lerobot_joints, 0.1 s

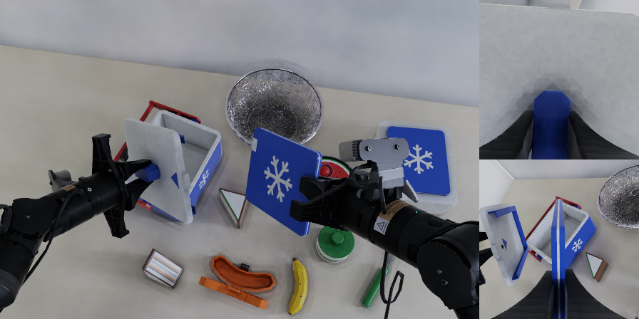R joints 42 71 -79 18 49 12, 284 -55 382, 53 62 -59, 41 -79 -46, 8. L joints 6 64 -41 -63 35 -43, 321 209 259, 72 -44 -54, 67 22 71, 24. Camera 8 -3 963, 45 7 -89, 16 -99 0
{"right_j1.pos": 41.6, "right_j2.pos": 71.3, "right_j3.pos": -78.5, "right_j4.pos": 18.3, "right_j5.pos": 48.7, "right_j6.pos": 11.5, "right_grip.pos": 8, "left_j1.pos": 6.5, "left_j2.pos": 64.0, "left_j3.pos": -41.2, "left_j4.pos": -63.2, "left_j5.pos": 34.7, "left_j6.pos": -43.3, "left_grip.pos": 24}

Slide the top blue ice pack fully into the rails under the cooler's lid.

{"right_j1.pos": 44.1, "right_j2.pos": 75.3, "right_j3.pos": -89.9, "right_j4.pos": 21.0, "right_j5.pos": 56.5, "right_j6.pos": 3.5, "right_grip.pos": 0, "left_j1.pos": 6.8, "left_j2.pos": 63.1, "left_j3.pos": -42.3, "left_j4.pos": -64.3, "left_j5.pos": 34.8, "left_j6.pos": -43.3, "left_grip.pos": 1}
